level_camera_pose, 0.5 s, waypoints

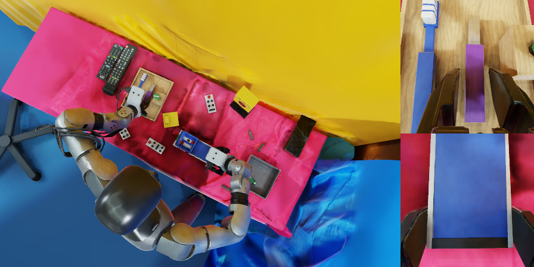R 48 1111 62, -54 79 29, 48 0 88, 66. L -214 1107 291, 33 72 61, 90 -4 -44, 28. Camera 1131, 0 99 14, 100 0 0
R512778266446579529548500588066 L446777323533572561590496456028

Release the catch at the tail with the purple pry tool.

R512778266446579529548500588026 L443772321532572561589499455028
